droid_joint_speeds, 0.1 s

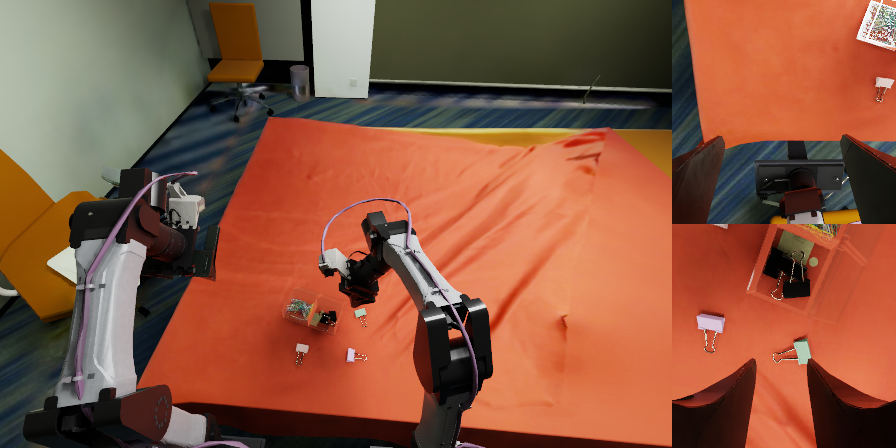R joints 16 107 94 -71 -34 -77, 331 -64 133, -8 55 -83, 99 10 -3, 37. L joints 12 85 110 -88 6 10, 270 276 299, 46 -1 -89, 0 -100 1, 87. Camera -80 -40 823, 70 4 -72, 6 -100 1

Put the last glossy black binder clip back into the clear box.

[-0.10, -0.06, -0.06, -0.02, 0.01, -0.10, 0.58, 0.00, 0.00, 0.00, 0.00, 0.00, 0.00, 0.00]
